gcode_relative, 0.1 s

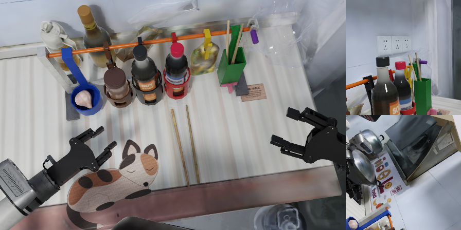R 317 -154 388, 19 98 -3, 51 -8 85, 59. L 269 194 208, 81 -57 -13, -58 -81 -4, 39. Camera 137 6 892, 31 7 -95, 21 -98 0

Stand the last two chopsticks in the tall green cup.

T1 G91 G1 X-2.1 Y-0.3 Z-7.5 A-4.7 B-2.0 C4.1 S58.4
T2 G91 G1 X0.0 Y0.0 Z0.0 A0.0 B0.0 C0.0 S39.8
